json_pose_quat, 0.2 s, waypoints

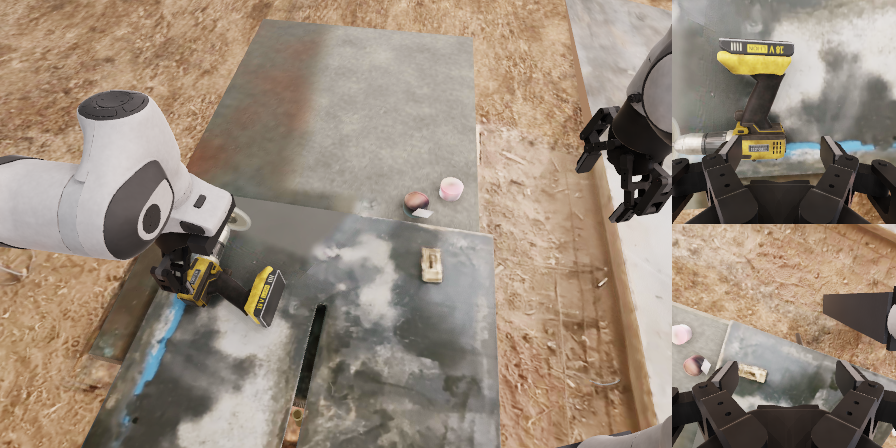R 332 -383 319, 2 -1 -100, -100 1 -2, 85. L 417 213 168, 0 -1 -100, -90 44 0, 70. Camera 7 61 782, 59 -12 -80, -19 -98 0
{"right": {"position": [0.332, -0.383, 0.319], "rotation": [0.003, -0.702, 0.712, -0.010], "gripper": 0.085}, "left": {"position": [0.417, 0.213, 0.168], "rotation": [0.003, 0.531, -0.847, 0.002], "gripper": 0.070}}

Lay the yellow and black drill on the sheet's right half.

{"left": {"position": [0.431, 0.195, 0.151], "rotation": [0.001, 0.502, -0.865, -0.001]}}
